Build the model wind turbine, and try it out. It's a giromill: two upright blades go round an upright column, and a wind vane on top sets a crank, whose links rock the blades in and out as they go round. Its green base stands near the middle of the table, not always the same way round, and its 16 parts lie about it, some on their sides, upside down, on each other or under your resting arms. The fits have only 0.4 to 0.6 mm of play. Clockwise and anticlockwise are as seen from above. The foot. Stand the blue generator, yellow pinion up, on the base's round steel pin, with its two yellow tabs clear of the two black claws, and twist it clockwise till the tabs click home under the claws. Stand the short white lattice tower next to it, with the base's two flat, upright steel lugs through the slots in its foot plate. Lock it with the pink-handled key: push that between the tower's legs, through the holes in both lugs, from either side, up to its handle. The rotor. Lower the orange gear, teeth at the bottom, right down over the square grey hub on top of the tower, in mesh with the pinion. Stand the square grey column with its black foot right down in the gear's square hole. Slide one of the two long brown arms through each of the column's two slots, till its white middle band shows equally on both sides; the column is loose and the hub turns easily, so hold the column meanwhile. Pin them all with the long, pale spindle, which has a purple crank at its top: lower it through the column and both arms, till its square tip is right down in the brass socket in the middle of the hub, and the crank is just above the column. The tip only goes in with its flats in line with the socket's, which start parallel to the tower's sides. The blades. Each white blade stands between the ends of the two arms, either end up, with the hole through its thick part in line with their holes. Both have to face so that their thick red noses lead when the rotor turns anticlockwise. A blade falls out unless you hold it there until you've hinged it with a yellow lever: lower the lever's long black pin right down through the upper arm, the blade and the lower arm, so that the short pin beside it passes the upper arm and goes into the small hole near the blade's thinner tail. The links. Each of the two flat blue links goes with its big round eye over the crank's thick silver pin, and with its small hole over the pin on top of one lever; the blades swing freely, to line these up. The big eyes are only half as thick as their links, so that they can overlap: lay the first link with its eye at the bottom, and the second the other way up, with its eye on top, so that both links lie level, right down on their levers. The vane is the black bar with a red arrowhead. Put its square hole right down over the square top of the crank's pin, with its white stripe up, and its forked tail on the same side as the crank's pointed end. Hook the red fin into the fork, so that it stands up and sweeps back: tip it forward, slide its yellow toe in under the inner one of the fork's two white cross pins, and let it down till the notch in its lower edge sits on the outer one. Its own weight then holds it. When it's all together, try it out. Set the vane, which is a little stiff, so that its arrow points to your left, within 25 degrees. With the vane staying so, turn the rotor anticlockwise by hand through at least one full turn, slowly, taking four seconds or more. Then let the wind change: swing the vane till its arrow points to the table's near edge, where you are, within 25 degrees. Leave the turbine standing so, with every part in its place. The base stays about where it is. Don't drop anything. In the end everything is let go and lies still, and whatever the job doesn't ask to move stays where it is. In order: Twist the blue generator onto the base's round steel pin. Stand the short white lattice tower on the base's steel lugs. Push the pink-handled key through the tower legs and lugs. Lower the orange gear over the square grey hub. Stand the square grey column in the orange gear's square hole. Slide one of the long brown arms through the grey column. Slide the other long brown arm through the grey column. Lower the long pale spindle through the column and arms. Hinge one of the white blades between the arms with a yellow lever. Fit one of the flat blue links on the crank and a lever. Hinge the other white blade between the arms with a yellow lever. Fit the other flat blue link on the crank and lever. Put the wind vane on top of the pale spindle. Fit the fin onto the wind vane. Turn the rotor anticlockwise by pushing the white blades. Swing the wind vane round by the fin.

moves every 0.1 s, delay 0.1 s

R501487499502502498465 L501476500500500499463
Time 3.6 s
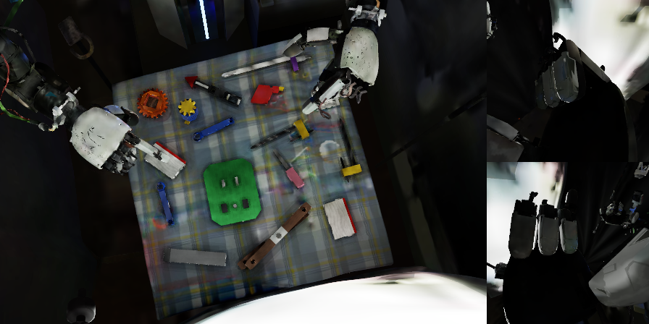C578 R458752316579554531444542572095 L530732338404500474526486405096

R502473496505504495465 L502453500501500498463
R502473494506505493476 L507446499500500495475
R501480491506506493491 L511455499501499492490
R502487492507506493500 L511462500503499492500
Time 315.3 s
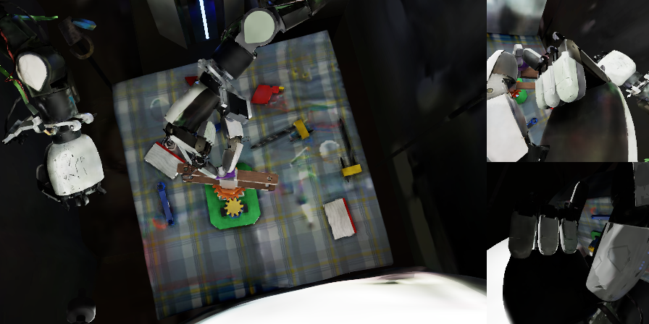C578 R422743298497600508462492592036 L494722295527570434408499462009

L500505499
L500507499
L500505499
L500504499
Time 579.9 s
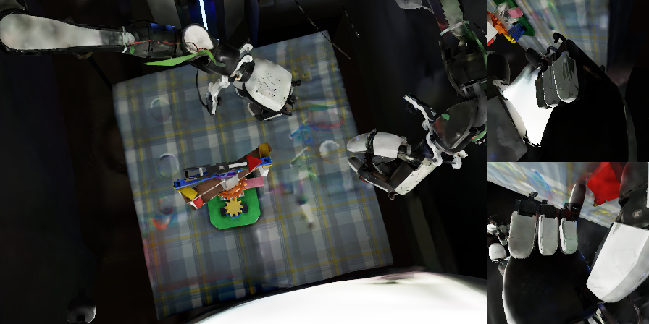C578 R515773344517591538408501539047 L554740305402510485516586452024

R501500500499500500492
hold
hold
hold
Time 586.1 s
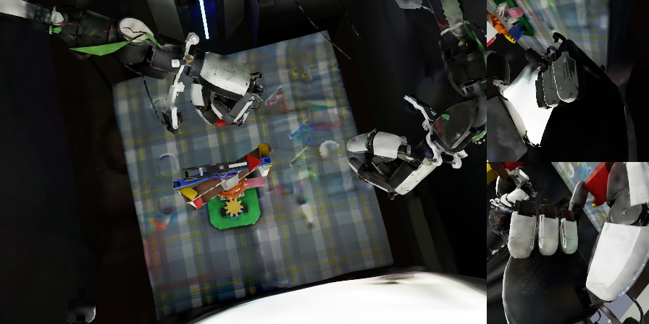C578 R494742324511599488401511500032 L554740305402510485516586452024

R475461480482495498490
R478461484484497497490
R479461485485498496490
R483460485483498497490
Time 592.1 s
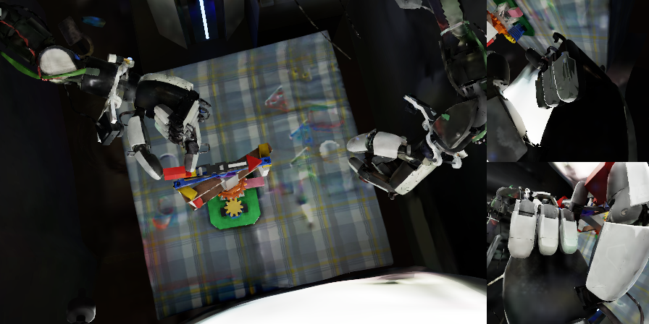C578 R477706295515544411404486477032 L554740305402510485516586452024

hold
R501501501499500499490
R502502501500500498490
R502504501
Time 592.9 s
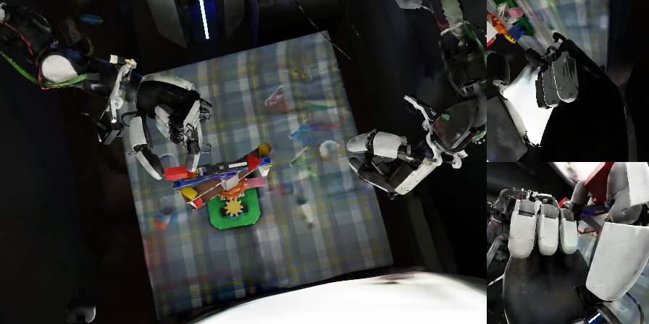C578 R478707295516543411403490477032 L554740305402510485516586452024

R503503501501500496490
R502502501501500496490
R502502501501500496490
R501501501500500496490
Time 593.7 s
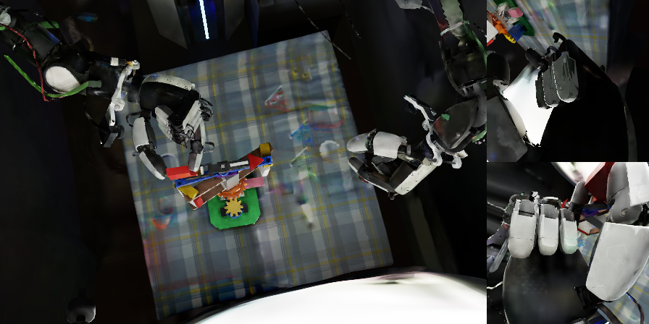C578 R479708295521542412403500477032 L554740305402510485516586452024

R501501501501500497490
R501500500500500497490
R501500500500500496490
hold
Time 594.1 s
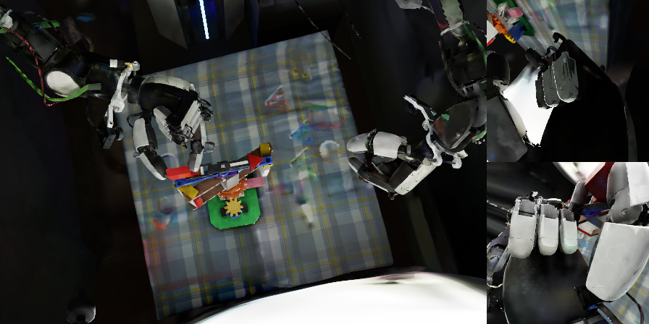C578 R479709295523543412403505477032 L554740305402510485516586452024

hold
hold
hold
hold
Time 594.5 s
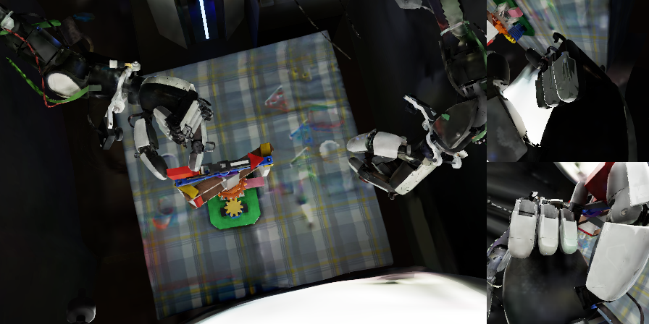C578 R479709295523543413403506477032 L554740305402510485516586452024

R500500500500500498490
R499500500500500496490
R499500501500500496490
R500500501501500496490
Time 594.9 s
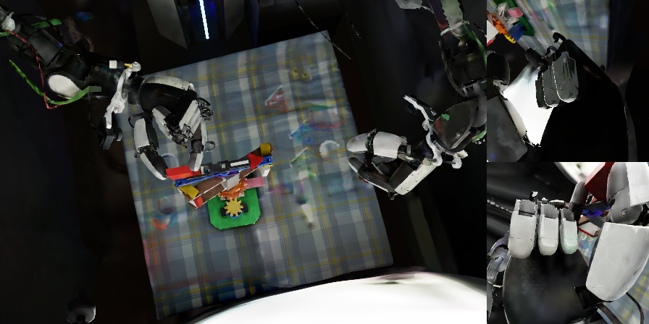C578 R478709295525542413403509477032 L554740305402510485516586452024

R500500500501500496490
R499501500500500496490
R499501500500500496490
R499501500501500496490
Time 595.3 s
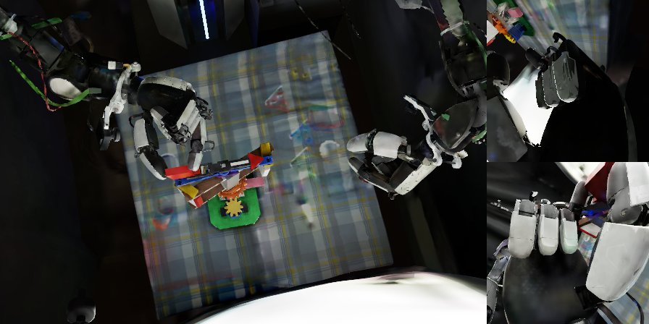C578 R478709295527541413404514477031 L554740305402510485516586452024

R499501500501500495490
R499501500501500495490
R499501500501500496490
R499500500500500496490
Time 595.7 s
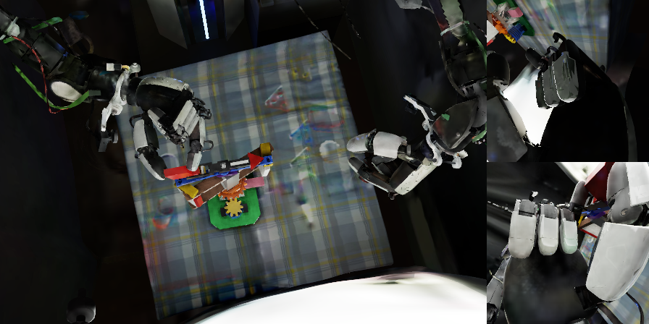C578 R478709295529541413404519478031 L554740305402510485516586452024

R499500500500500496490
R499500500500500496490
R499500500500500496490
R499500500501500495490
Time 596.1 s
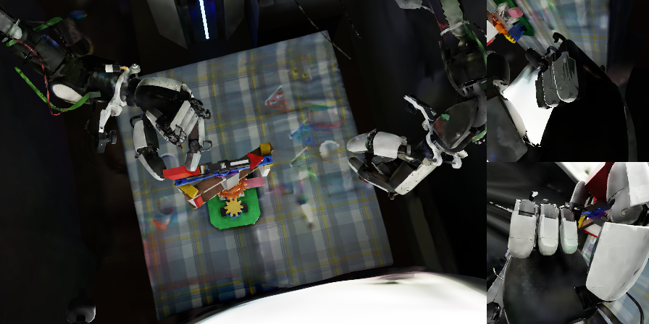C578 R477710295531540414406524478031 L554740305402510485516586452024

R499500500501500495490
hold
hold
hold
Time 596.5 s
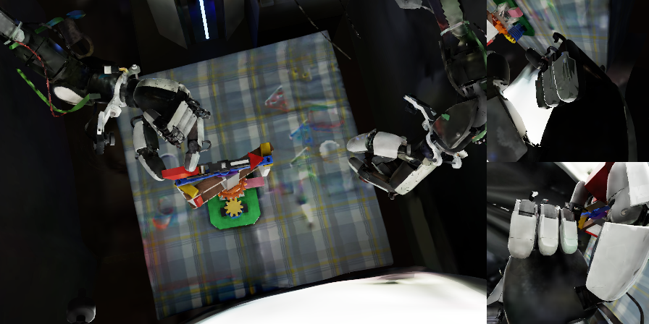C578 R477710295532540414407528478031 L554740305402510485516586452024

hold
R500499500499500500514
R500499500499500500507
hold
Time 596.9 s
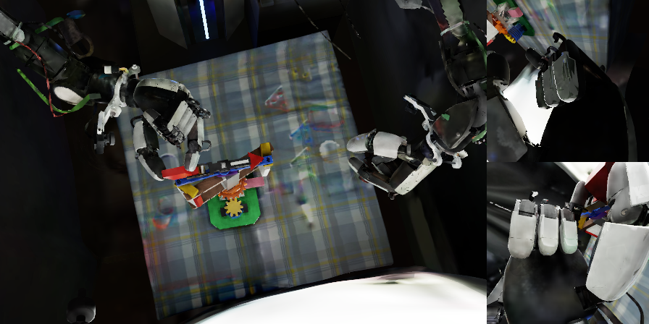C578 R477710295532539414407528478032 L554740305402510485516586452024

hold
hold
hold
R500500500500500500521
R500500500500500500521
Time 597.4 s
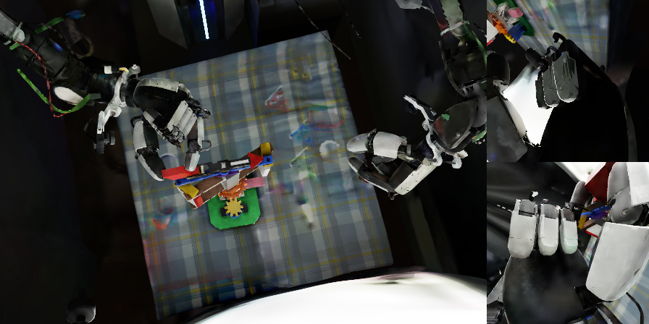C578 R477710296533539414407528478035 L554740305402510485516586452024

R500501500500500500515
R500501499501500500510
R500501499501500500507
R499501499500500500505
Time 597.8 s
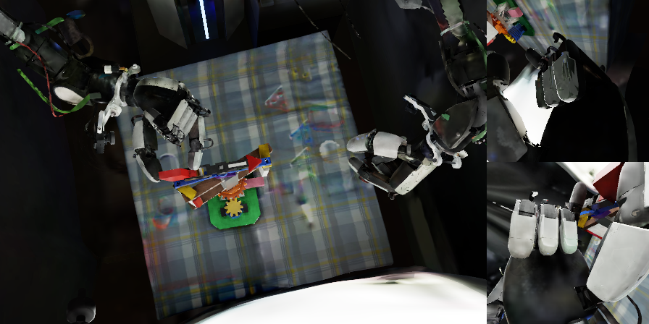C578 R477710296533539414407529477046 L554740305402510485516586452024

hold
hold
hold
R498499506
R496497511
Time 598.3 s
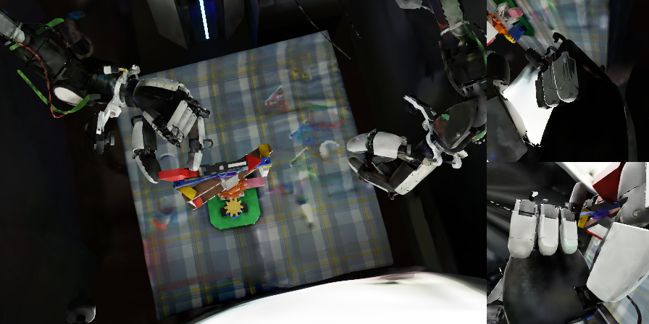C578 R477710296533539414407529477047 L554740305402510485516586452024

R495496516
R493496516
R493497514
R494497511
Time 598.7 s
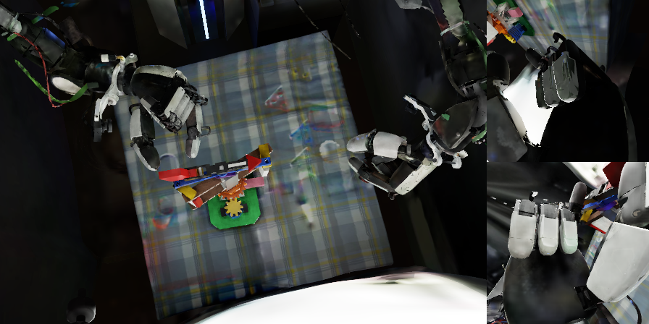C578 R476709302534539414407529477047 L554740305402510485516586452024

R495497509
R496498507
R496498507
R496498507
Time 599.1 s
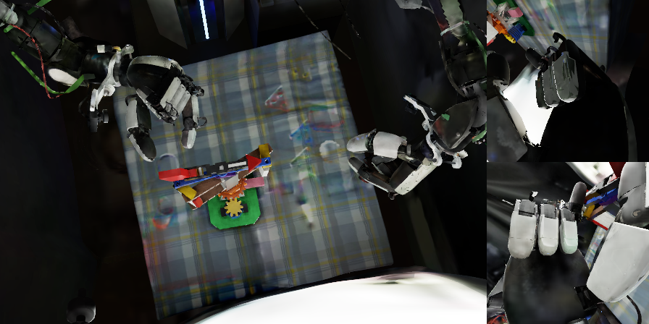C578 R475708305534539414407529477047 L554740305402510485516586452024

R496498507
R497499505
R498500502
hold
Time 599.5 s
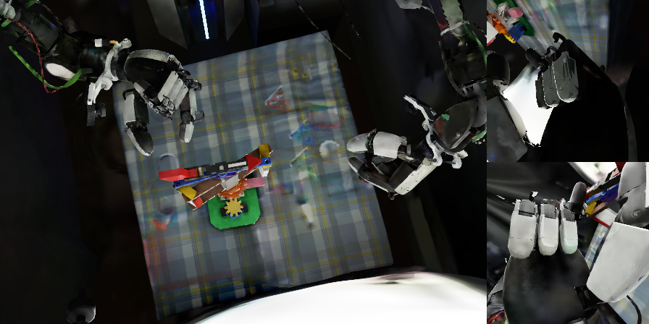C578 R474708306534539414407529477047 L554740305402510485516586452024

hold
hold
R496501498505501497460 L485502497506499500479
R494502496510502494460 L471505493512497499479
R493501496509503494469 L468506493512499498489
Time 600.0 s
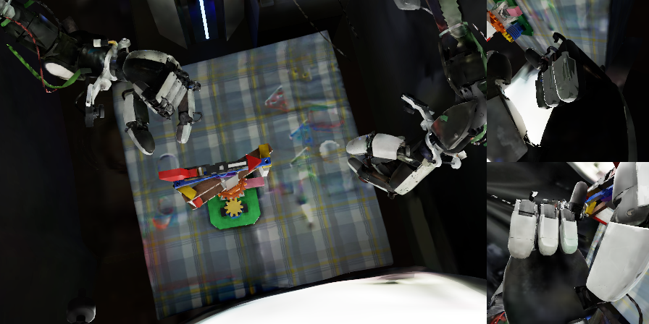C578 R473708306534544417408534480022 L552742304403513481520590460009

R493501496510503494486 L463504491511499497500
R493502496512502492500 L462503489513496495500
R494501497509502494500 L472503492510497495500
R493500497509502493500 L469503492509496493500
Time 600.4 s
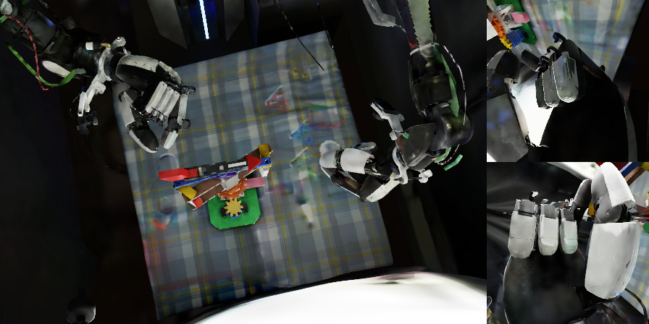C578 R470710304536552423411544489004 L538743300404519479524594475005

R493501497512503490500 L466503489510493491500
R494500497508502493500 L475501493507497493500
R495501498509502493500 L472500491506496492500
R494502498512502490500 L469499487507490489500
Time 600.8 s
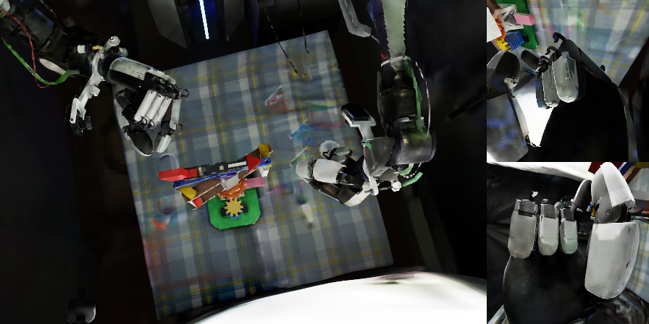C578 R468711303539558429415553497004 L529744297409531473535593488005

R492501498513503488500 L469500490507493491500
R491499498513503488500 L467499495506498494500
R492499499513503487500 L468500495506497496500
R493498499512503487500 L470499495505497497500
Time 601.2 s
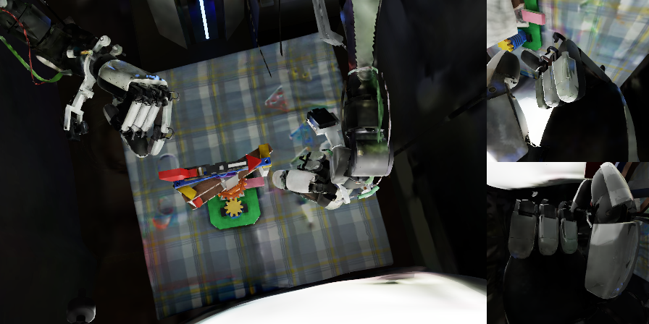C578 R466712303547564440425566511004 L519744293416543467545589501005

R493498499512502487500 L480499497503499498500
R494498499512502487500 L490499499
R493497499512503486500 L498499500
R493497500512503486500
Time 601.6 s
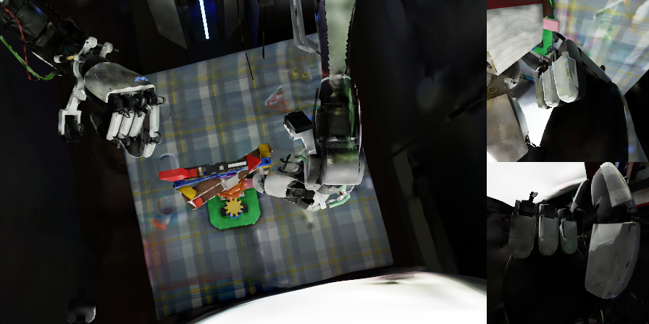C578 R463712302559564452441576528004 L511744292417546468547588504005

R494495500511503486500 L502499500
R494494500510502485500
R494493500510502484500
R493493500509503485500
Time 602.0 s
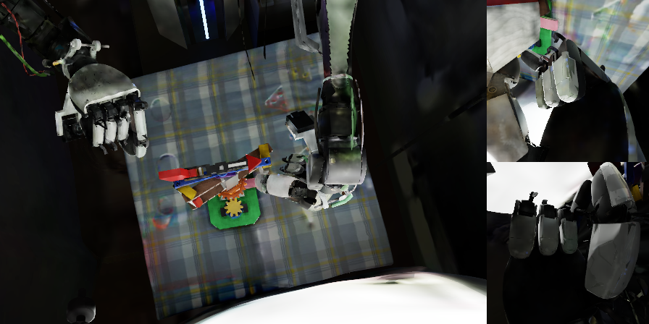C578 R461710303571557460459581542004 L512744292417546468547588504005

R493493500509503485500
R494492500509502484500
R494491500508502485500
R493492500506502487500
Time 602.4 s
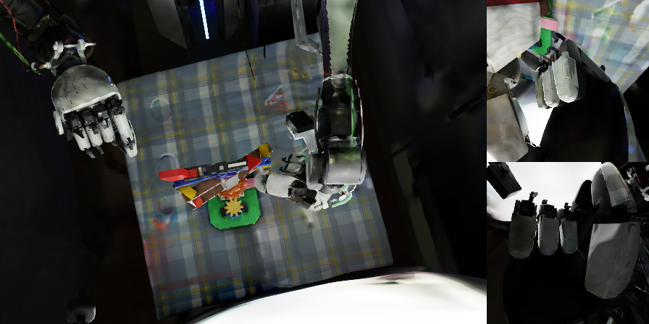C578 R459707303582546465478581554004 L512744292417546468547588504005

R495493500505502490500
R495493500504502491500
R496493500504501490500
R495493500504501490500
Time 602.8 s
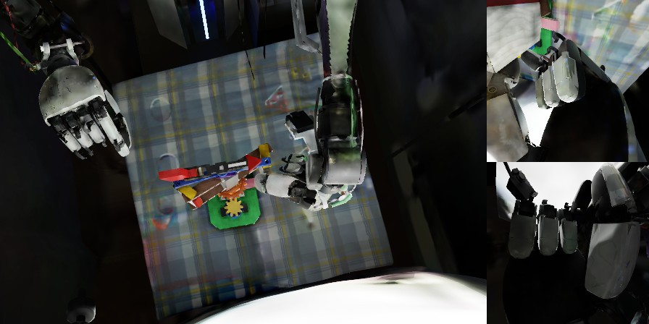C578 R457705303586537466489580560004 L512744292417546468547588504005

R496495500503501493500
R498497500501501497500
hold
hold
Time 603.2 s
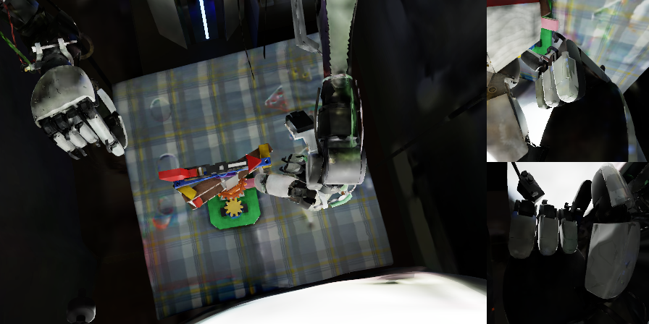C578 R456704303589531466496578562004 L512744292417546468547588504005

hold
L501500503
L501500506
L502500508500500500500
L503500506
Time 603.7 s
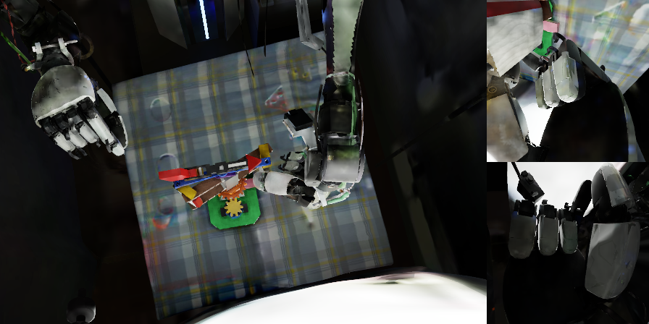C578 R456704303589531466496578562004 L511744293418546467547588505005

L503501507500499501500
L502500507500497501500
L503501509500496501500
L503501509500496501500
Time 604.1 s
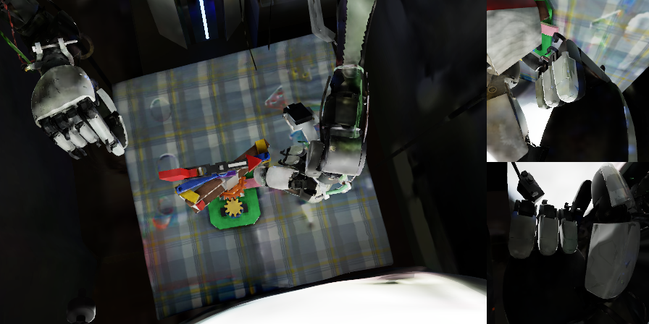C578 R456704303589531466496578562004 L512744295418545464546589507005

L502501509499497501500
L502501509499497501500
L502501510500497501500
L502502510500496501500
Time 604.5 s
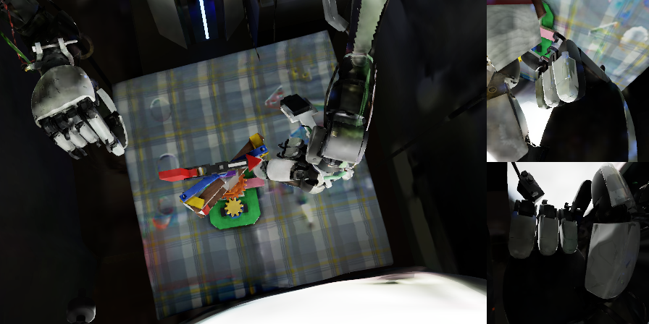C578 R456704303589531466496578562004 L512743298420543458544590508005

L501502509500496501500
L500502510500497501500
L500502510500497501500
L500503509500496501500
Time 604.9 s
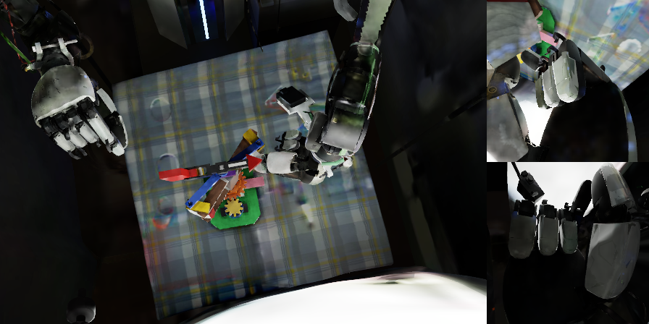C578 R456704303589531466496578562004 L511743301422541453542590510005

L500503509501496501500
L499502510500497500500
L499502509500497500500
L498502510500497501500
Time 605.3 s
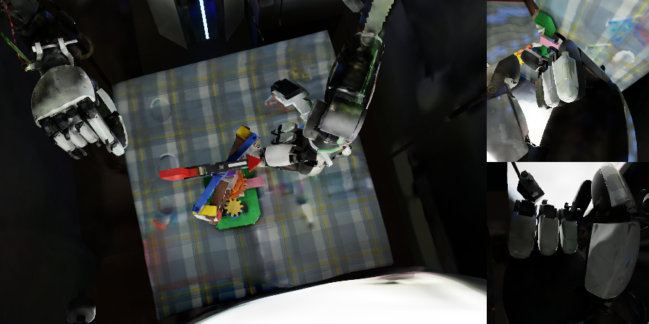C578 R456704303589531466496578562004 L510743304424540448539591513005

L498503509500496501500
L498503509500496501500
L498502509500497500500
L498502508500497500500
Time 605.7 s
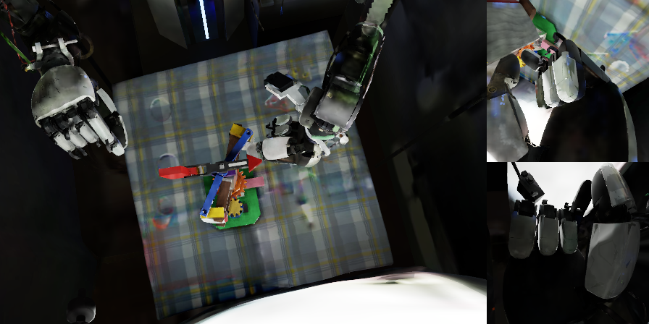C578 R456704303589531466496578562004 L508743306427538443537592515005

L497502508500497501500
L496502508500497501500
L496503509500496500500
L496503509500497500500
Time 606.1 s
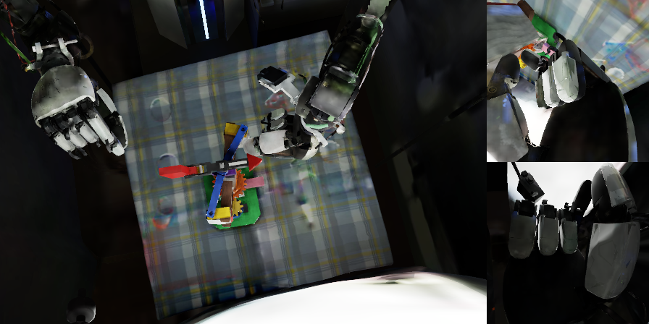C578 R456704303589531466496578562004 L507743308431537438535592516005

L496503509500498501500
L496502507500497501500
L495502507500496500500
L494502508500497500500
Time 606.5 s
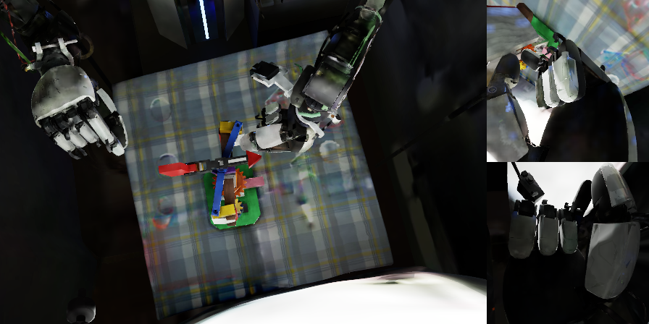C578 R456704303589531466496578562004 L505743310435536433533593518005

L493502508500498501500
L494502507501497501500
L494503507501497500500
L493503507500498500500
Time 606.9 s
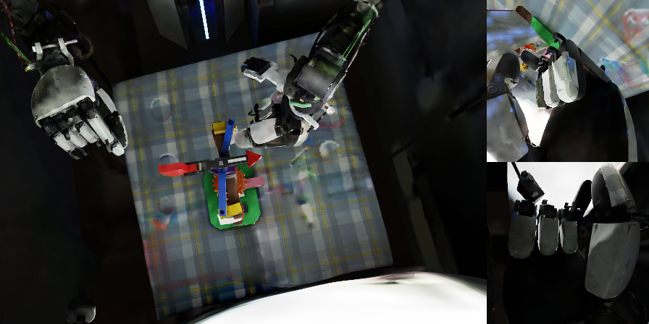C578 R456704303589531466496578562004 L503743311438535429530593520004

L493503507500498501500
L492503507500497501500
L492502506500497500500
L492502507500498500500
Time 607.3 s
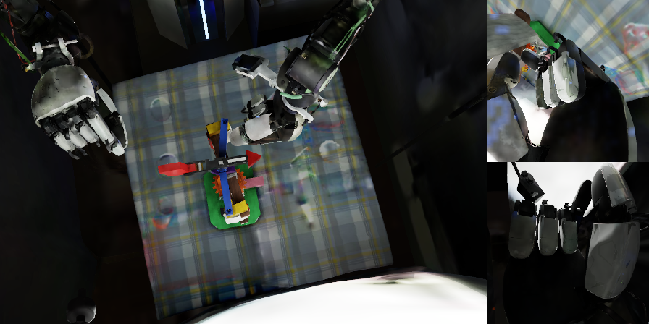C578 R456704303589531466496578562004 L500743312442533426528594520004

L492502506500498500500
L491503506500498501500
L491503505500497501500
L491502505500497500500
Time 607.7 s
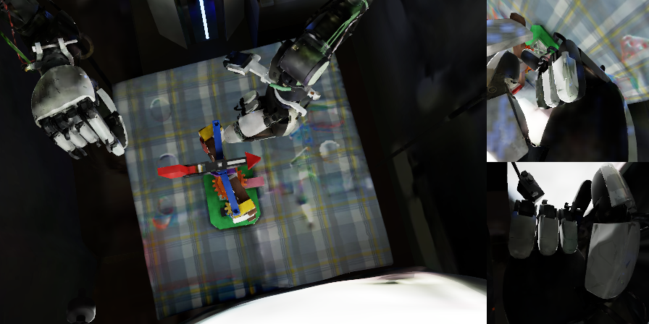C578 R456704303589531466496578562004 L497743314446533423526594522004

L491502503500498500500
L491502502500498501500
L491502502500497501500
L490501503500497501500
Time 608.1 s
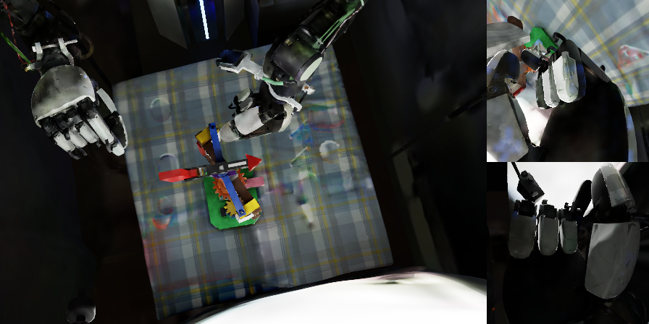C578 R456704303589531466496578562004 L496743314450533420524594523004

L489501502499498500500
L489501501499498500500
L489501501499498501500
L489502502500498501500
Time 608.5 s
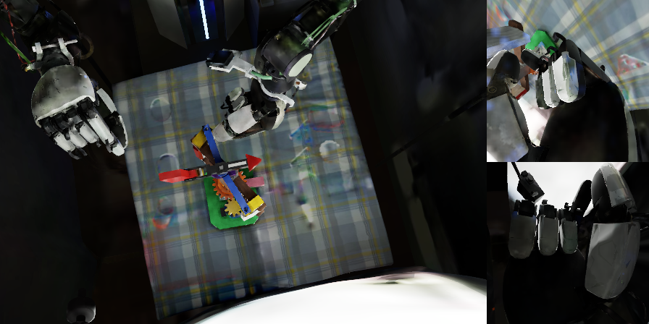C578 R456704303589531466496578562004 L493743314454531417522595524004

L490502501500497501500
L489502500499497500500
L489502500499498500500
L489502500499498500500
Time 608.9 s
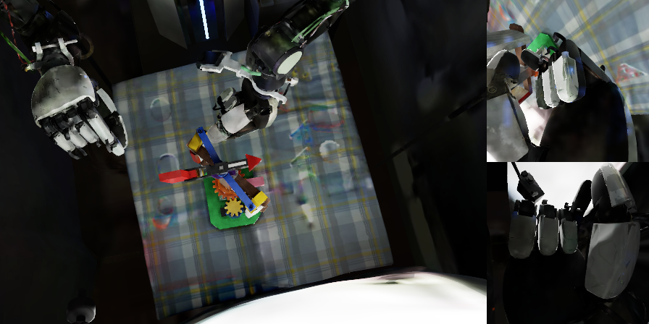C578 R456704303589531466496578562004 L490743313459530414520595524004

L490501500500498501500
L490501500500498501500
L490501498499497501500
L490502498499498500500
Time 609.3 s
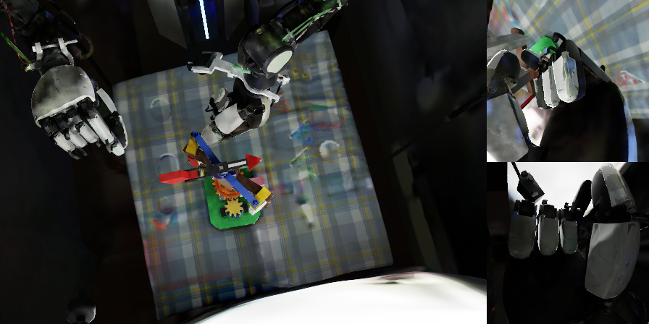C578 R456704303589531466496578562004 L487743312464529412518595524004

L489502499499498500500
L490502498500497501500
L490502498500498501500
L491502498500498500500
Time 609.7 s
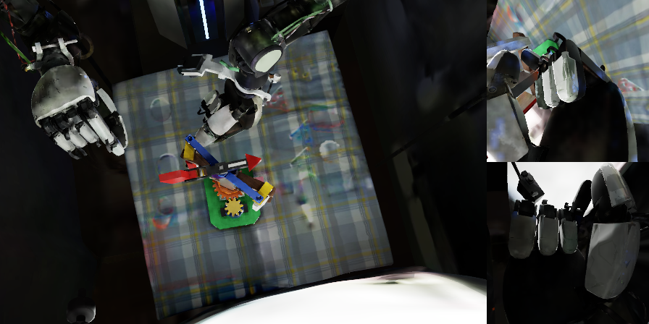C578 R456704303589531466496578562004 L484743312467529410516596524004

L491502497499497500500
L491501496499497500500
L492502496500497500500
L492502496500497500500
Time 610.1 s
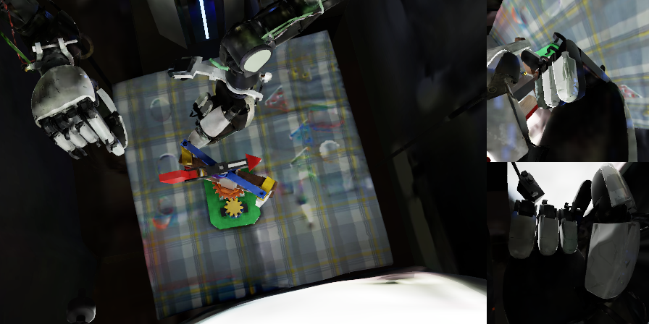C578 R456704303589531466496578562004 L481743310472527408514596524004

L492502496499497500500
L493501495499497500500
L493502495499497500500
L493502495500497501500
